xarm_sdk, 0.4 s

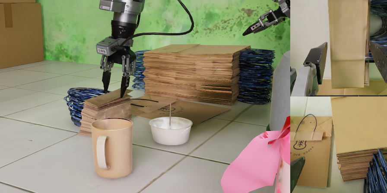R 308 -210 236, 81 14 -57, 17 -99 0, 101. L 473 212 97, 8 15 -99, 98 16 10, 52. Camera -311 948 341, 65 -72 -23, -74 -67 0
right.set_servo_cartesian([308.3, -210.0, 235.7, 179.6, -55.2, 10.1])
right.set_gripper_position(850)
left.set_servo_cartesian([472.8, 211.6, 96.6, 174.2, -7.8, 99.9])
left.set_gripper_position(440)

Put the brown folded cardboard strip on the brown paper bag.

left.set_servo_cartesian([463.4, 209.7, 110.3, 174.2, -7.8, 99.9])
left.set_gripper_position(293)
